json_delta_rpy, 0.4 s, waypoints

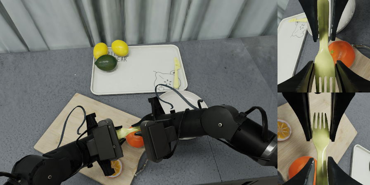R 255 21 153, 29 71 -64, 79 19 58, 12. L 248 72 143, 56 -60 -57, -80 -21 -56, 24. Camera 16 40 638, 59 -5 -81, -8 -100 0

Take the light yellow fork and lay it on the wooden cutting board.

{"right": {"position": {"x": -5.0, "y": -12.3, "z": 10.3}, "rotation": {"roll": 0.0, "pitch": -0.3, "yaw": -0.2}, "grip": 0.38}, "left": {"position": {"x": -0.2, "y": -0.2, "z": -0.1}, "rotation": {"roll": 0.0, "pitch": 0.1, "yaw": -0.1}, "grip": 0.00}}
